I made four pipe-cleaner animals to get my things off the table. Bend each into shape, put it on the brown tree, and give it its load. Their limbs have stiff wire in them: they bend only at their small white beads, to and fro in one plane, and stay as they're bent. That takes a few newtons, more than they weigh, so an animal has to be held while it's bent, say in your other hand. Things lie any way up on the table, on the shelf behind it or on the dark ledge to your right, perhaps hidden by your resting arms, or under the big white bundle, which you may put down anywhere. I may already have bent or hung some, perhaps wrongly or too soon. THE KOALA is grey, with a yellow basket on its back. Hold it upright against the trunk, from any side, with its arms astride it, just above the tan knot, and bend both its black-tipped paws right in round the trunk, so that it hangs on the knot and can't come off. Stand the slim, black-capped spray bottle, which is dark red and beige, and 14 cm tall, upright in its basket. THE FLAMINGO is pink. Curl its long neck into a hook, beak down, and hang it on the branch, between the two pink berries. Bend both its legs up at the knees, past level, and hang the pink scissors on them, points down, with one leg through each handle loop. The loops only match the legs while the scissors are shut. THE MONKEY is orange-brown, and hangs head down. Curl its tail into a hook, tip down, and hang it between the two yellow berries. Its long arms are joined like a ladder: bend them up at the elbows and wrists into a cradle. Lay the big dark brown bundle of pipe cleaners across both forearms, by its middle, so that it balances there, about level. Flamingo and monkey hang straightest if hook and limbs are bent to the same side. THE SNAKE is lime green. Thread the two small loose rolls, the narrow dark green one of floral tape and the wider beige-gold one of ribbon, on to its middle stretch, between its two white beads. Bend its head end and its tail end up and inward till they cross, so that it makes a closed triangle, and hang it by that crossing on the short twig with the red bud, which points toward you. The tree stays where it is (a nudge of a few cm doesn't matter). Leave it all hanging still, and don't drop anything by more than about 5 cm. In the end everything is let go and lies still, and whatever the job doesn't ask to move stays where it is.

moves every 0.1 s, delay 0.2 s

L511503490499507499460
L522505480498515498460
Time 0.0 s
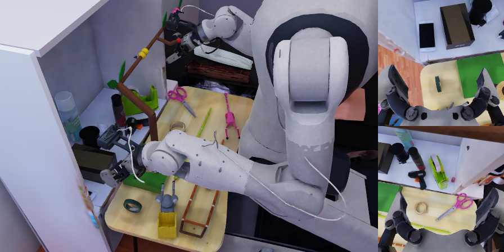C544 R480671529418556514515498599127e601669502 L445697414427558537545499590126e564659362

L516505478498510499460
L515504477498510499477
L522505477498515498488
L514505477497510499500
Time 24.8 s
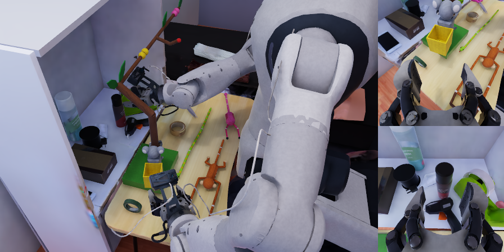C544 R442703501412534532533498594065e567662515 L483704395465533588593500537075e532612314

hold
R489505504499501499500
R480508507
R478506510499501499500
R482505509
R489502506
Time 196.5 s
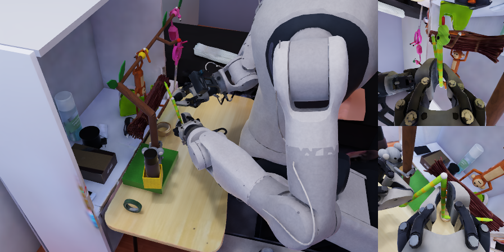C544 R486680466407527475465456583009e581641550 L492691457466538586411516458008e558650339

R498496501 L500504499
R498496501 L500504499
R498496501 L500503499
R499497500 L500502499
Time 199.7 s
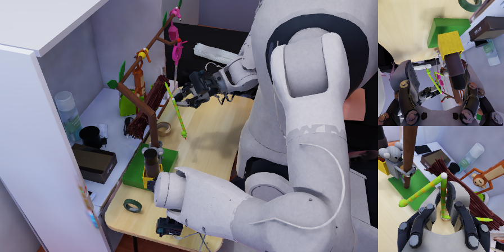C544 R487680466407527475465456583009e581641550 L480703398479577560403476497084e545617313

L477514500494504501500
L475520501492507500500
L470521502492507501500
L477513502495504501500
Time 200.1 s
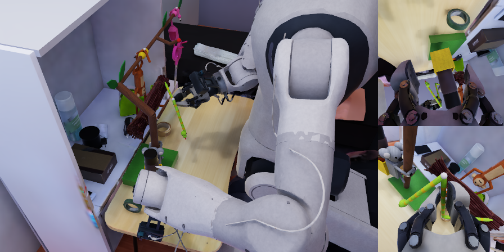C544 R487680466407527475465456583009e581641550 L471711397483584552403476508084e539626318

L484512504496503500500e478502512
L486512504495504500500e476500511
L486511502495504500500
L488509503496503500500
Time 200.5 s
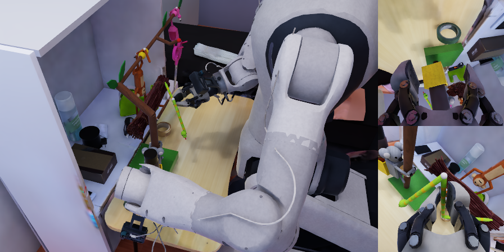C544 R487680466407527475465456583009e581641550 L462717398486588545404476516084e531631325

L491508503497502500500
L493506503498502500500e486496506
L494505502498502500500e485492504
L494505499497502500500
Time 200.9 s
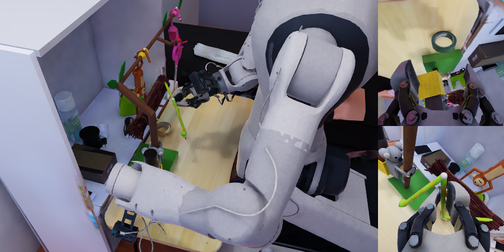C544 R487680466407527475465456583009e581641550 L458721399488590541405477521084e525632329

L494505499
L495505501499502500500
L497503501e490494503
L498501501e492493500
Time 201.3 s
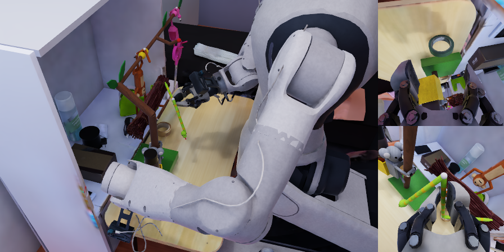C544 R487680466407527475465456583009e581641550 L456723399489592539406478524084e521631331

L499500498
hold
hold
hold
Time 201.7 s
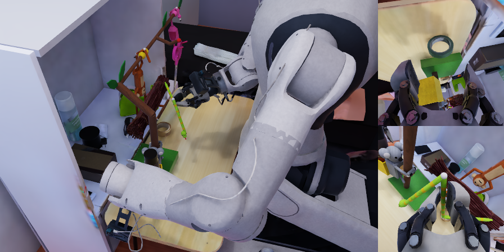C544 R487680466407527475465456583009e581641550 L455724400489592539406478526084e518630332

hold
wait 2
L499512504
L497522507501499500500
L499525508502499499500
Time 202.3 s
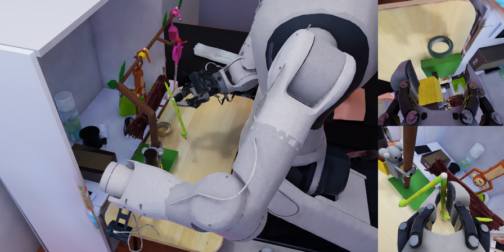C544 R487680466407527475465456583009e581641550 L455724399489592538406478525084e518630332

L499520505
L499512503
L499509504
L499509505e493500506
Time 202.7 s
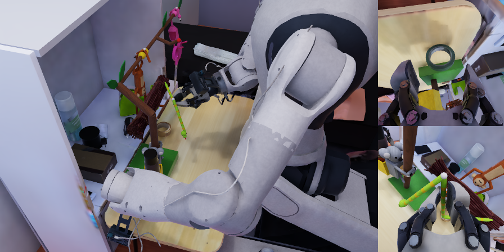C544 R487680466407527475465456583009e581641550 L454732402489591540406478524084e517634337

L500509505e493499506
L500509504
L500508504
L500508504
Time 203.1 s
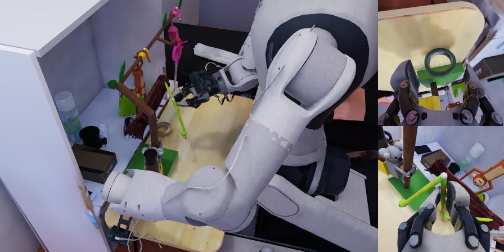C544 R487680466407527475465456583009e581641550 L453735403489591540406478524084e515634339

L500507504
L500506504
L500503503501499500460
L500501501501499500460
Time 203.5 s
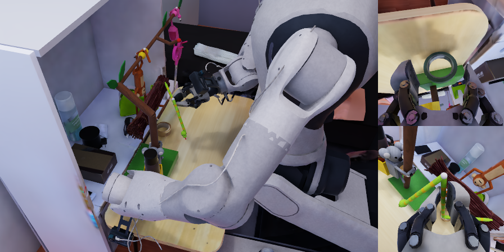C544 R487680466407527475465456583009e581641550 L453738404489591540406478524084e514635342

L501501501500500500460
L501501500500500500460
L501501500500500500460
L501501500500500500460
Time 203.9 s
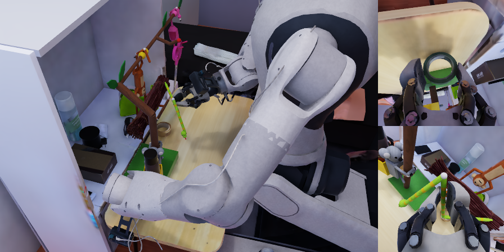C544 R487680466407527475465456583009e581641550 L453738405488591541405477523057e514636342

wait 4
R502488496492500499493 L501489500
R504476491484501497493 L500477500
R504471491482501498493 L497471499502500504490
R504473492483500498493e515504500 L497472498504499508490
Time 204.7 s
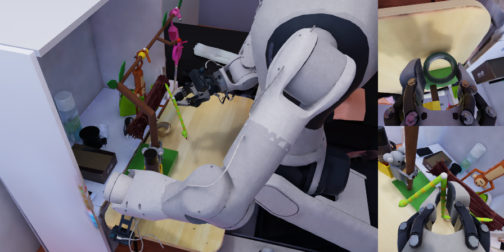C544 R487678465408527473464464586009e582641550 L454736405489591540405478524057e515635340

R503480495486500498493e516505499 L501479494507499512490
R502483497487501499493 L502484492509499515490
R501484497487501499493 L504485490508499516490
R501483497487501500493 L505483491507498517490
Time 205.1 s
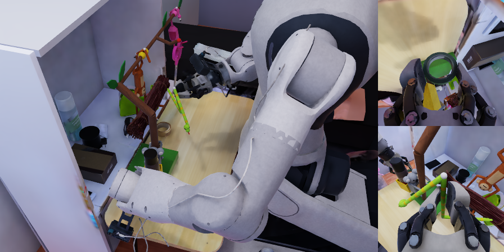C544 R488668462408523468464485592009e587641550 L452726403475585547409463520057e520630331

R501482497487501500493 L505480492507498517490
R501483497486501499493 L506480492507498517490
R500481497485501500493 L504477493506498517490
R499481497485501501493e511508494 L505476493505498517490
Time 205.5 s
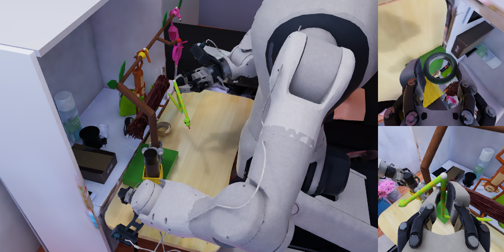C544 R489661460408517465465504594009e589643549 L453718400453570554422439512057e527625323

R498481498484502501493e511510492 L504474493504497518490
R498481499483502500493 L505473492503496518490
R497481498483501500493 L506470494503496517490
R496480499483502501493 L506469495503496517490
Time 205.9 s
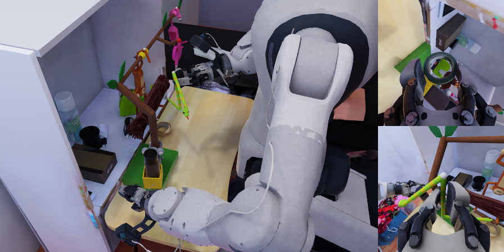C544 R488653459407508464467524591009e593645547 L454708397434551556441419504057e533622318

R496480500483502502493 L505466495503495518490e513497494
R495481499482502501493 L505465495502494518490e513498495
R494482500483502501493 L505464495502494517490
R493482501483501502493 L506464498502495516490
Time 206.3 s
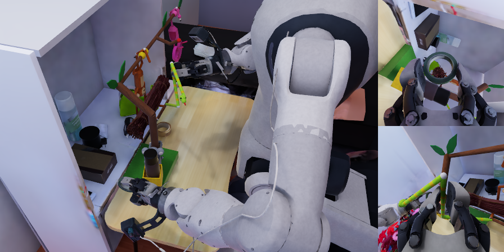C544 R487645459406498465468546583009e594649544 L456694395420529552465406498057e537619315

R495490501489501501493 L503476498502497510490
R494491502490502500493e503510488 L503476498502497510490
R493487501486501501493 L503467496501495514490
R494489502489501501493 L503473498501496510490e512503499
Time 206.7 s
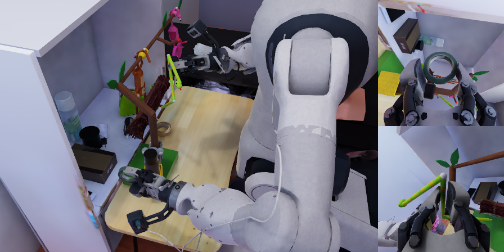C544 R485639459406489467468561572009e595653540 L458682394412510547485401494057e540619314

R494491502490501501493 L503473499502497510490e514505499
R492487501487501501493 L503466497502496514490
R493489501489501501493 L503472497502496511490
R493489501489501501493 L503473498502496511490
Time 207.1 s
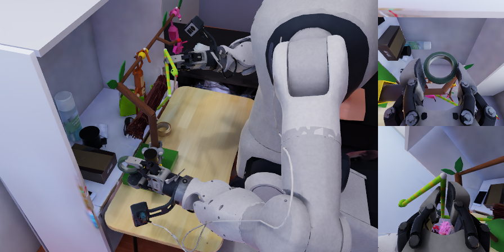C544 R482634459406483471467572561009e595656536 L460669393410494543504400493057e544620314

R491488501488501501493 L504466498502496514490
R492490501490501501493 L502472498502496511490
R492490501490501501493e498510483 L502472498503496512490e516510504
R491488501489501501493 L504466498503496515490e519513505
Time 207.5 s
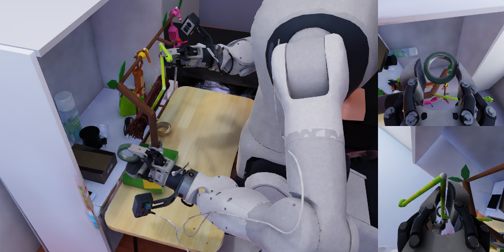C544 R479628459406477475467581549009e593660530 L462657392410477538522403492057e548622314

R493491501491501501493 L502474495502496511490
R492491501491501501493 L502473495502496511490
R490488499489500501493 L504466496503496515490
R493490499492500501493 L502474497503497511490
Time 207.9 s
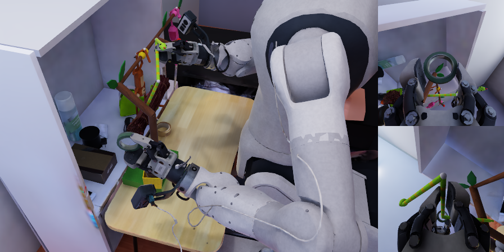C544 R476624459406472479466586538009e592663524 L464646391414460533539408491057e553626316

R492489500492500501493 L502475496503496512490
R490488499490500501493 L504468496503496516490
R493490500493501502493 L501477495502497511490
R494492499494501501493 L500479495502497510490
